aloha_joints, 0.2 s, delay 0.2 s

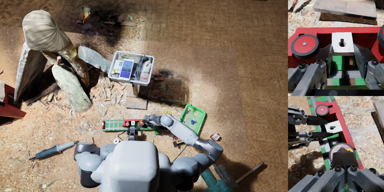R joints -34 47 -34 96 20 -28 -32, 388 -3 173, 15 62 -77, 97 -23 1, 0. L joints 43 -61 64 -90 -53 -23 -72, 378 79 105, 85 5 -52, 5 -100 0, 32. Camera 25 -30 1568, 40 1 -92, 3 -100 0
[0.758, -1.056, 1.115, -1.565, -0.930, -0.403, -1.256, 0.32, -0.600, 0.823, -0.586, 1.680, 0.342, -0.493, -0.552, 0.00]

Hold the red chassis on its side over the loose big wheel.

[0.758, -1.056, 1.115, -1.565, -0.930, -0.403, -1.256, 0.00, -0.477, 0.899, -0.684, 1.602, 0.256, -0.566, -0.660, 0.00]
